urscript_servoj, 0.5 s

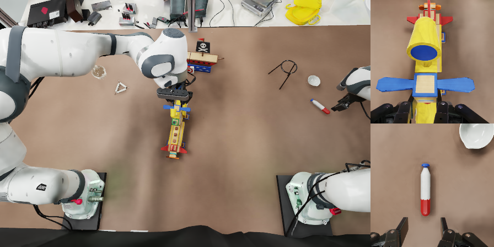R joints 5 5 -30 -149 6 154 -76, 392 -724 86, 0 0 -100, 69 -72 0, 52. L joints -4 34 -50 -104 16 114 128, 361 71 163, -28 3 -96, 14 99 -1, 32. Camera 10 0 946, 31 4 -95, 1 -100 -4
servoj([0.0897, 0.0903, -0.5278, -2.6065, 0.1097, 2.6858, -1.3263]) # right
rq_move(104) # right
servoj([-0.0679, 0.5977, -0.8807, -1.8203, 0.2739, 1.9962, 2.2329]) # left
rq_move(163) # left

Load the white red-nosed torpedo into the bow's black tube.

servoj([-0.0627, 0.5908, -0.8872, -1.8143, 0.2925, 1.9704, 2.2400]) # left
rq_move(254) # left
